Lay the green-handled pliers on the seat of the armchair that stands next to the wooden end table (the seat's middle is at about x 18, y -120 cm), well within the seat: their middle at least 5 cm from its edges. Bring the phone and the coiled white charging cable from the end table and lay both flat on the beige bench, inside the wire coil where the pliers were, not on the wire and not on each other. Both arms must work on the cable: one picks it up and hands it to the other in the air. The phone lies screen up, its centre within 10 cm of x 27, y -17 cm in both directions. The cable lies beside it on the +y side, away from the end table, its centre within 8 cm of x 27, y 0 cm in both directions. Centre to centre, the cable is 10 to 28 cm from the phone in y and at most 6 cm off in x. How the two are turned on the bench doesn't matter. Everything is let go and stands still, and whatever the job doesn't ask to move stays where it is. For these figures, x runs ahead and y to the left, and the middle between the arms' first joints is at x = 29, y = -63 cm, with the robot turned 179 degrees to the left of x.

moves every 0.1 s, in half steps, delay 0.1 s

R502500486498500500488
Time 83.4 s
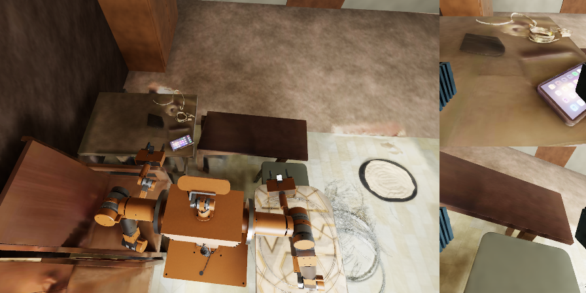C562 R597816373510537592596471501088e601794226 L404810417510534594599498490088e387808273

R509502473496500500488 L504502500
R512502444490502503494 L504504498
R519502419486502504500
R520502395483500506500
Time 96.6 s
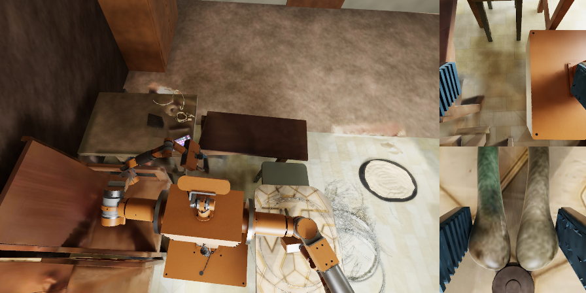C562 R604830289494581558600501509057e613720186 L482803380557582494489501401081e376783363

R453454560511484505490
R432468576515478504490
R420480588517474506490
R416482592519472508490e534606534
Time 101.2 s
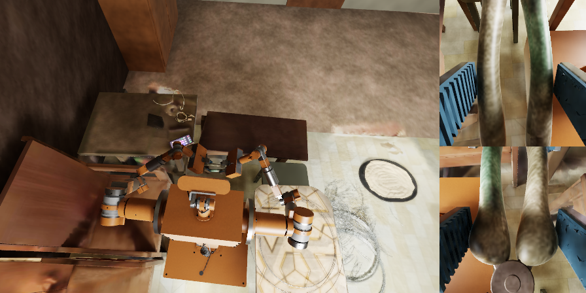C562 R508814378442581508513500599057e594798324 L491815379558581491485500401055e388793354

L500500502500500500520
L500498502500500500516
hold
hold
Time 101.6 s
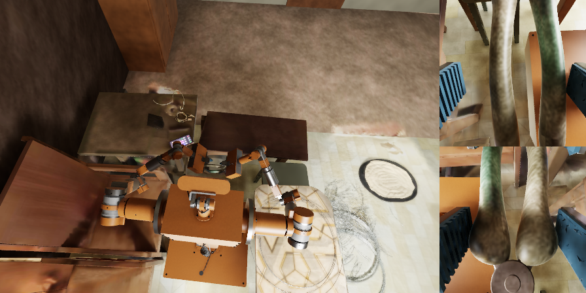C562 R507814377442581507511500599057e594798324 L491815380558581491485500401074e388793354

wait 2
L497504494499498494500
L493510489499496490500
L490514485499496490500
L490514485499496488500
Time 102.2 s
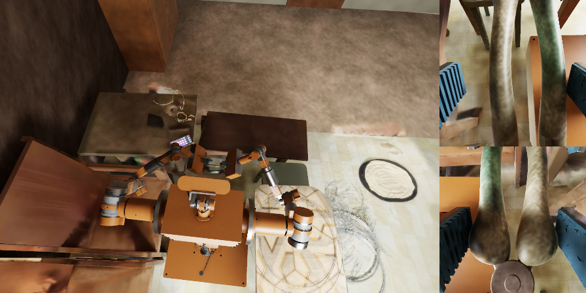C562 R507815376442581506511500599057e594798324 L491816379562578492487501401074e385795351

L493508491497498494500
L496504496
hold
hold
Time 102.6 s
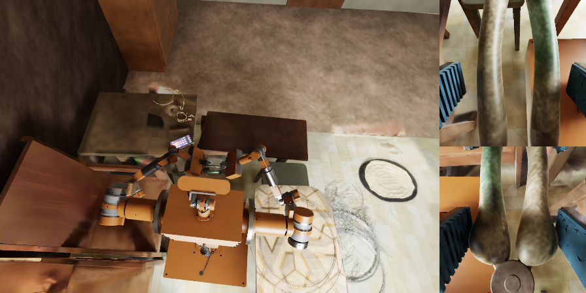C562 R507815376442581506511500599057e594798324 L489818377565576492488500401074e382797346

hold
L500502498500498496500
L500504496499498494500
L500504496500500498460
L500500500500500498460
L500500500500500498460
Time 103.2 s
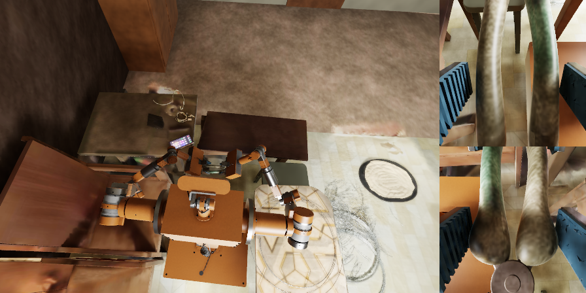C562 R507815376442581506511500599057e594798324 L489818377567574493489500401060e381798345

L500500502500500500460
L500500502500500500460
L500500500500500498460
hold
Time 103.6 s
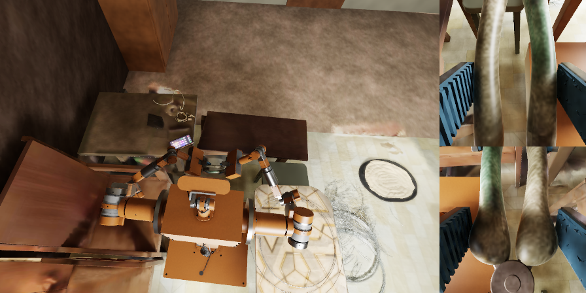C562 R507815376442581506511500599057e594798324 L489818377567574492488500401056e381798345

hold
hold
hold
R500500500500500500532
R500500500500500500532
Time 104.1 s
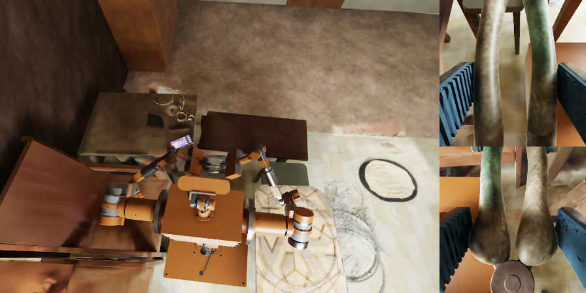C562 R507815376442581506511500599059e594798324 L489818377567574492488500401056e381798344

R500500500498502500527
R500500500498502500514
hold
hold
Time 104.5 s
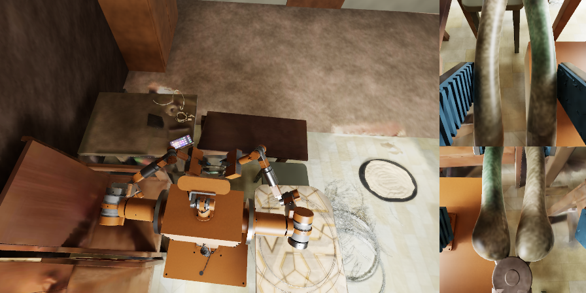C562 R507814376441581506511500599088e594798324 L489819377567574492489500401056e380798344

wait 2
R502492500 L488504501
R506486499 L476508503
R512470501 L447520496500494502490
R516458500 L426530490500490504490
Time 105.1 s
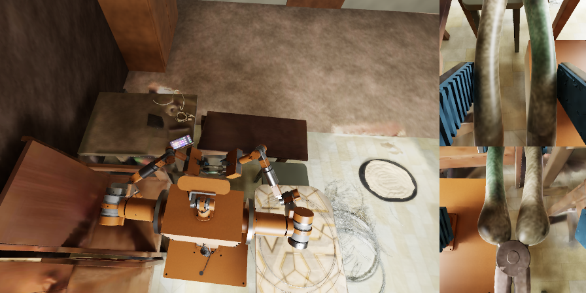C562 R508812376441581506511500599088e594797325 L485819377567574493489500401056e376798342

R520444500 L407546477499486506490
R526434499 L395554464499480506490
R522440501 L392560452497476506490
R518450502 L393562446497474506490
